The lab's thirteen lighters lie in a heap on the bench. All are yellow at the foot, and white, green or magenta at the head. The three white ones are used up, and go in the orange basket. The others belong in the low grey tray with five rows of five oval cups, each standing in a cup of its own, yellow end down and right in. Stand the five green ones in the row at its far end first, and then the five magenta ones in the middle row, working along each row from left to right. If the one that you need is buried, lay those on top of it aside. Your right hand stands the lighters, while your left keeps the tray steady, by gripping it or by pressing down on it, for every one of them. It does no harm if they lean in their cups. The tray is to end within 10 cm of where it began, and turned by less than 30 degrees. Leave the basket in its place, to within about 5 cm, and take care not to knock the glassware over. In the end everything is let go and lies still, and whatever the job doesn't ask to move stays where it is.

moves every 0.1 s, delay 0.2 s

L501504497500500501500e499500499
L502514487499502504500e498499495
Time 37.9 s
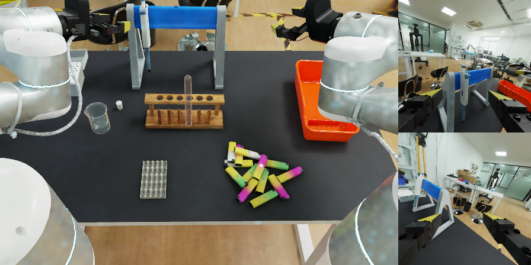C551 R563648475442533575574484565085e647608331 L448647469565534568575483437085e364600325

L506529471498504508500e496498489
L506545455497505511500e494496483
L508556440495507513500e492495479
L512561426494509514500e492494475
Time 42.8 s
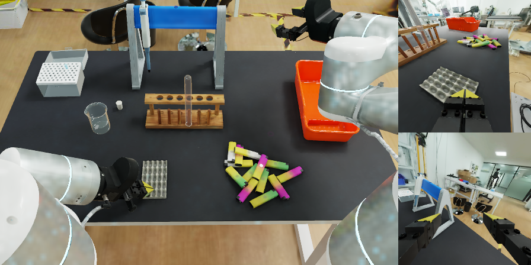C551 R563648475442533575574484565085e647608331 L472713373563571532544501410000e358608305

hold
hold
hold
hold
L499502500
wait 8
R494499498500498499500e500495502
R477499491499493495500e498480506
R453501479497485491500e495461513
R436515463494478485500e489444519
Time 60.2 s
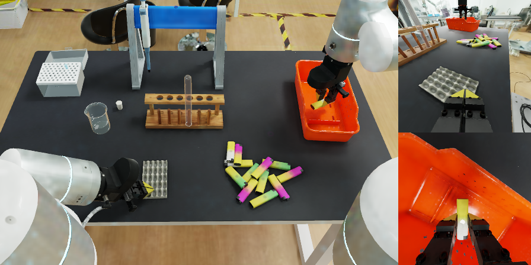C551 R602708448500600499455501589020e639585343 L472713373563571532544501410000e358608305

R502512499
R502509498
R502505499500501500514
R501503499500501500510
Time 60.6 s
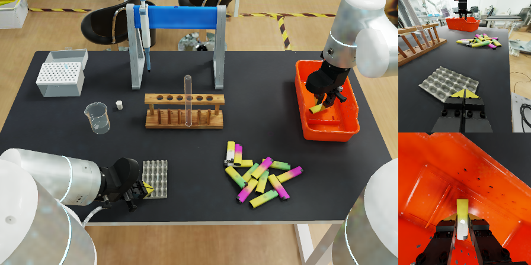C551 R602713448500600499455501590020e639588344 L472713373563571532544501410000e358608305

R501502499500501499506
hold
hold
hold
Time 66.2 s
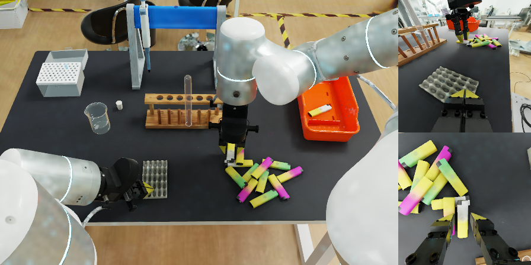C551 R528713404501599485401503512033e609568367 L472713373563571532544501410000e358608305

R498503498
R497503498
R498504499
R498504499
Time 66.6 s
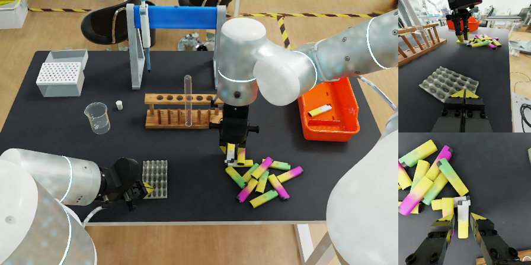C551 R528713404501599485401502512033e609568367 L472713373563571532544501410000e358608305

R499504499
R499504498
R500504498
R502504498
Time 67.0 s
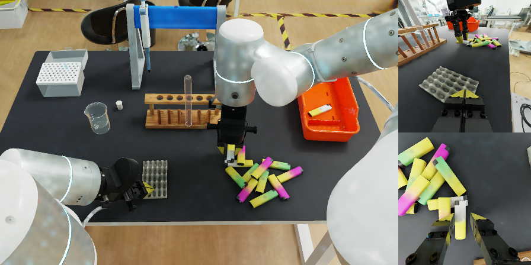C551 R526714405500599485401502512032e608568368 L472713373563571532544501410000e358608305

R501502499500501499480
R500501500500501500480
R499500500500500500488
R500500500500499500492
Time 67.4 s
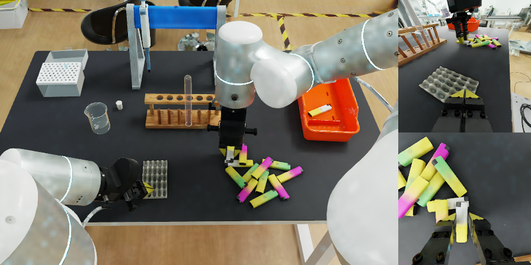C551 R527715404501599485401503513023e607569369 L472713373563571532544501410000e358608305

R500500500500500500492
R500500500500500500492
R500496500
R500492500
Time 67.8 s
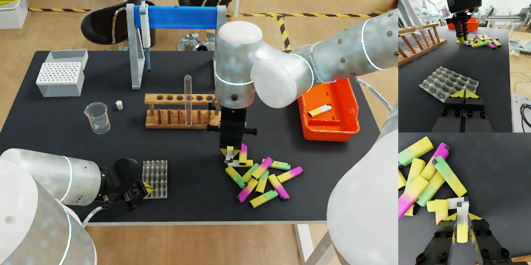C551 R527715404501599485401503512021e607569368 L472713373563571532544501410000e358608305

R499482501
R499474500
R498468501
R498465501
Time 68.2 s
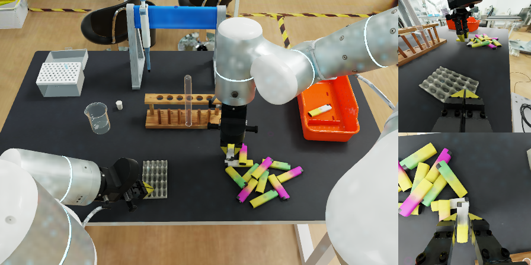C551 R527711404502599484401504512020e609567367 L472713373563571532544501410000e358608305

R497464502
R497464502
R497477502
R498490501
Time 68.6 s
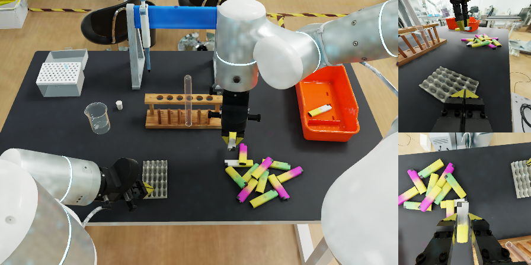C551 R527699404502599484401504512020e612561362 L472713373563571532544501410000e358608305

R500498499
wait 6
R503497511501499501490e504503499
R514491541505497501490e514512495
R534483580511496502490e526525491
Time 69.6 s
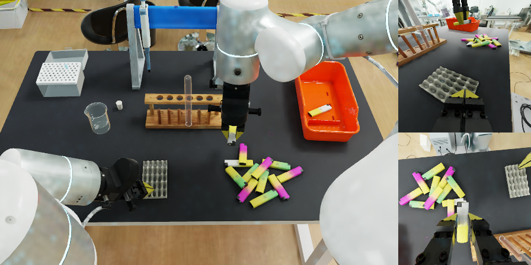C551 R527695404501599485401503511020e614560360 L472713373563571532544501410000e358608305

R558476610514497503490e536537486
R587477618513500502490e540547482
R611486609510504500490e539555481
R576494565505506500490e523535488
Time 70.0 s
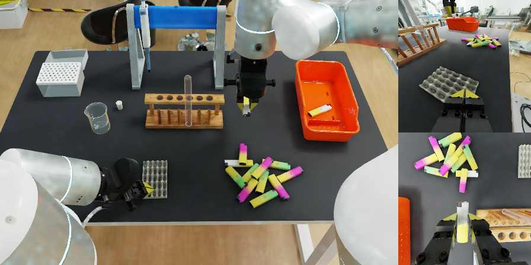C551 R542690432500600497400500500020e623570356 L472713373563571532544501410000e358608305

R579504547502507501490e518536488
R589517536500502500490e518545487
R597525529498506501490e518547485
R571520514498507501490e511530489
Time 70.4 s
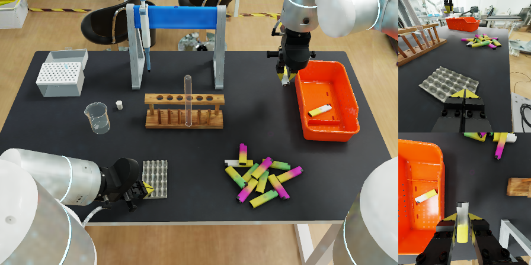C551 R574689457501600503400501500020e633586351 L472713373563571532544501410000e358608305

R530509507499505500490e504513496
R507502503
R498499503
R498500502
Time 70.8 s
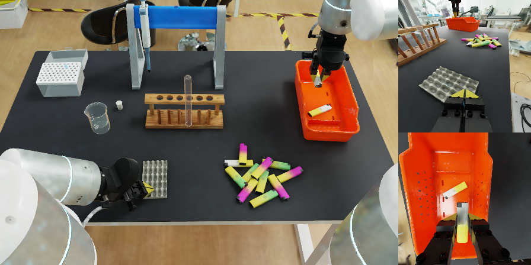C551 R598696462501600500400501506020e637597347 L472713373563571532544501410000e358608305

hold
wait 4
R500505500
R500510500
R500514499
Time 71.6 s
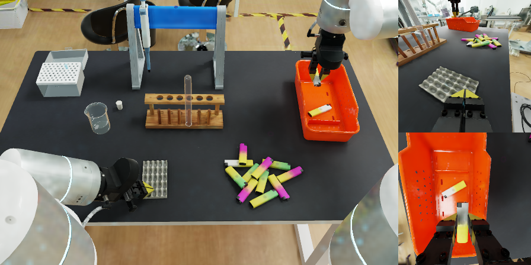C551 R597696463501600501400501507021e637598348 L472713373563571532544501410000e358608305

R501515498
R501514498
R501514499
R501514499
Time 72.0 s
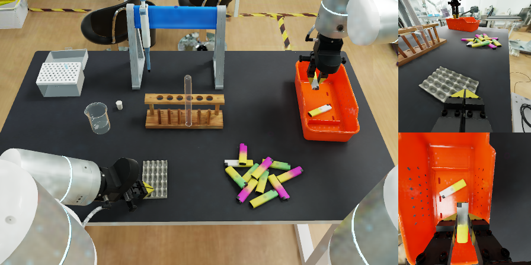C551 R597700463501600501400501507021e637600348 L472713373563571532544501410000e358608305

R501514499
R501514499
R501515499
R500515499
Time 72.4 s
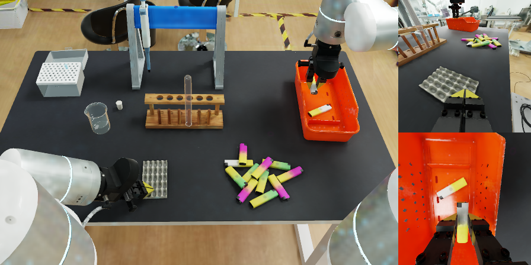C551 R597705463501600501400501507021e636603349 L472713373563571532544501410000e358608305

R501514498
R501514498
R501514499
R501512499
